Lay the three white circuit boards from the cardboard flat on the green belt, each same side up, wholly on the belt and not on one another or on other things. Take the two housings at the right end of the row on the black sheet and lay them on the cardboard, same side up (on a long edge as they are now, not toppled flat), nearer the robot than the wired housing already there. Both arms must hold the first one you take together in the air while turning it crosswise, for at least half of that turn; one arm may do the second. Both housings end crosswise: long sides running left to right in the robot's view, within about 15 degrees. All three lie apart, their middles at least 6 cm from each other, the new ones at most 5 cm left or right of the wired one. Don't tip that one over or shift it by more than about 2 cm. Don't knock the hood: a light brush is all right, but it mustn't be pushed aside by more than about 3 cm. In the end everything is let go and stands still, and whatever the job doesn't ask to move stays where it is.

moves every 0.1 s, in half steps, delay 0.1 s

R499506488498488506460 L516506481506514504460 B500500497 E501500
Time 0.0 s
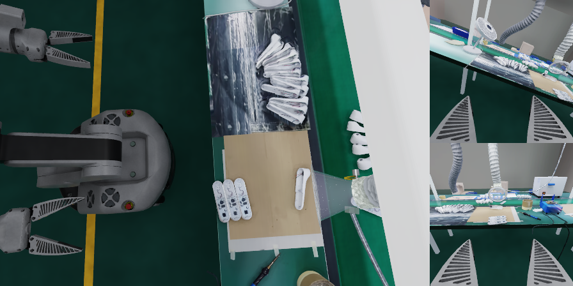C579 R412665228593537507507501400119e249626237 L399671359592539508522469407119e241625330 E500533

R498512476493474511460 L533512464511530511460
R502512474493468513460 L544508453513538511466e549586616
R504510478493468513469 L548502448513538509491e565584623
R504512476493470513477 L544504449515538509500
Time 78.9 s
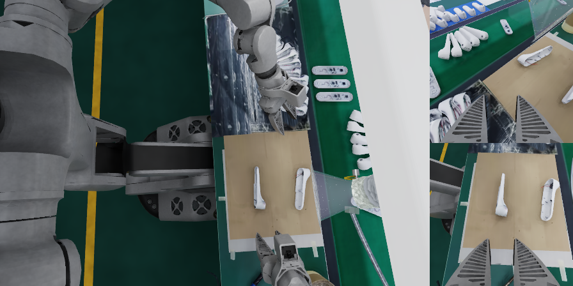C579 R539694218496594533599500511049e469583156 L561695307546582466441499419062e468613394 E500533

L521506560500470500500e487490511
L516506551500474502500e493486509
L520498546500478500500
Re506486502 L512496523498488500500
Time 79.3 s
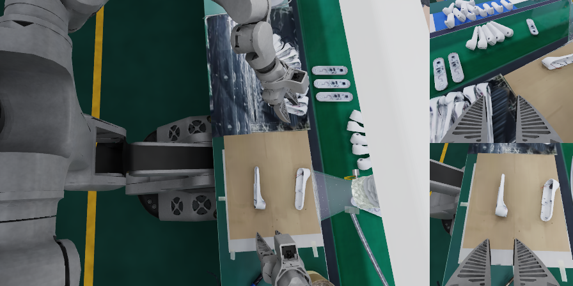C579 R539694218496594534599500511049e469583156 L565696318551582475456500410062e465613395 E500533

Re506486502 L505500516498492502500
R504496500 L505502518500490502500
R500498500 L508502521500490500500
L505502514498492502500
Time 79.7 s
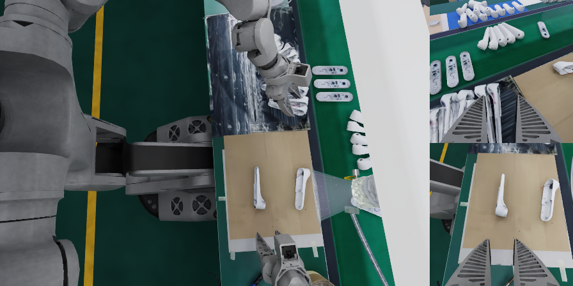C579 R539694218496594534599500511049e470581156 L568695323554582480465501406062e464613396 E500533

L503502512498492502500
L503500510498494502500
L502502506498494502500
L501502508
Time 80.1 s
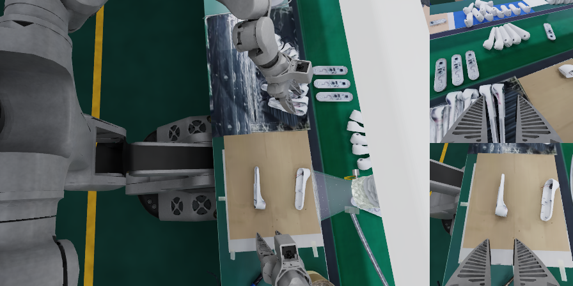C579 R539694218496594534599500511049e470581156 L569695326555582483469500405062e464613396 E500533

L501500508500494500500
L502500504
Le502490502
L496502494e502490502
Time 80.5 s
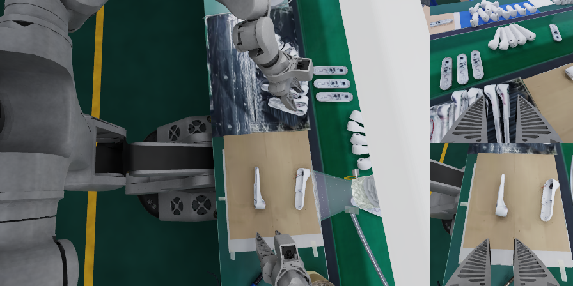C579 R539694218496594534599500511049e470581156 L570696328556582485472501404062e464613396 E500533

L500494496
L500496496
L498496494
L498498496
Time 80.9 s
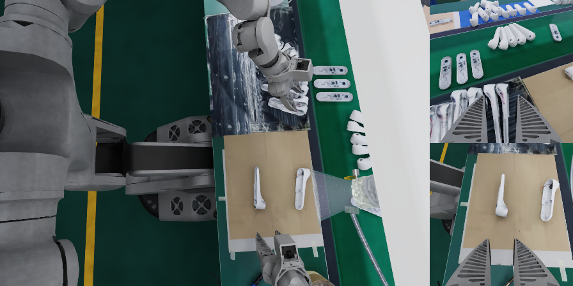C579 R539694218496594534599500511049e470581156 L570695328556582485473501404062e464612396 E500533

hold
hold
hold
hold
L502510494500500502460
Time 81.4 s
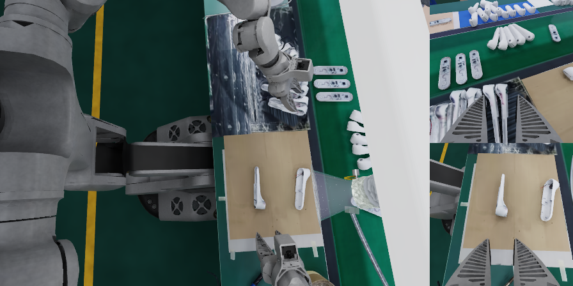C579 R539694218496594534599500511049e470581156 L570695328556582484472500404062e464612396 E500533

L505518488500500500460
L509520487500500500473
L509522487
L507522493
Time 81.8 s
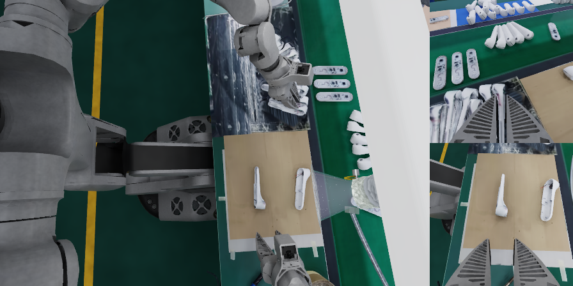C579 R539694218496594534599500511049e470581156 L570698325555582484472500404017e466613395 E500533

L504520498
L502520502
L502520502
L502516502
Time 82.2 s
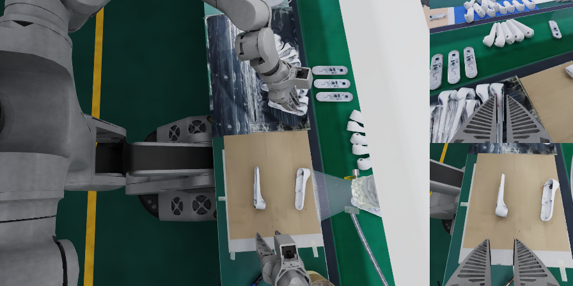C579 R539694218496594534599500511049e470581156 L571701324555582484472500404017e466615394 E500533

L502516504
L500512502
L500512500
L500510498
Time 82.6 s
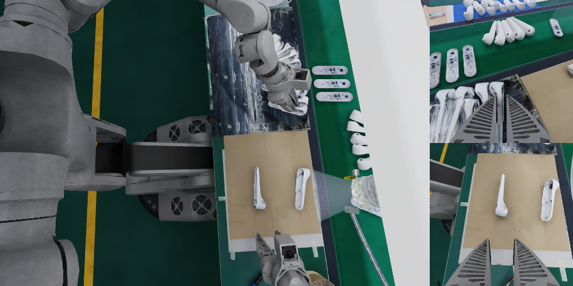C579 R539694218496594534599500511049e470581156 L571703324555582484472500404017e466616393 E500533

L500510500
L502510502
L502508504
L502506504500500500483
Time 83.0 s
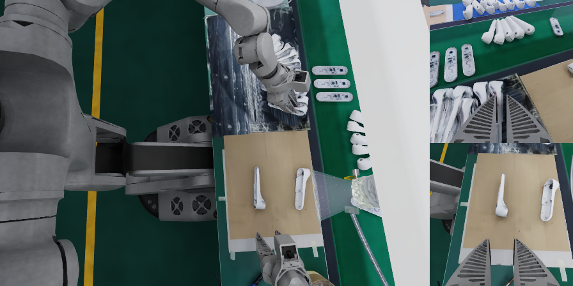C579 R539694218496594534599500511049e470581156 L571704324555582484472500404017e466617393 E500533

L502504504500500500483
L502504504500500500491
L502504504502500500492
L502504504502500498492
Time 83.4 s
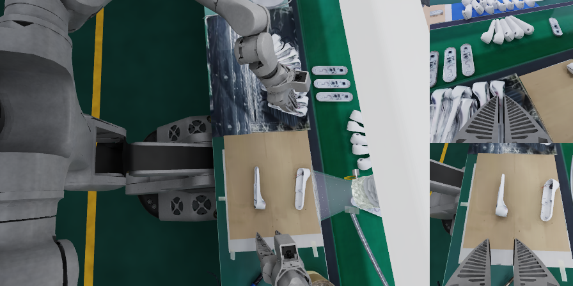C579 R539694218496594534599500511049e470581156 L571705323555582483472499404009e466616393 E500533

L500486498
L497468492
L497450486
L501440488
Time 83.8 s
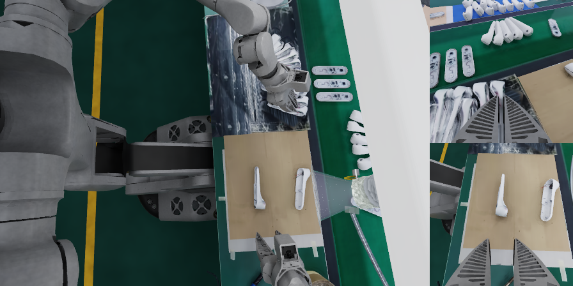C579 R539694218496594534599500511049e470581156 L570701323555582484472500404009e467616393 E500533

L503460492
L504484496
hold
hold
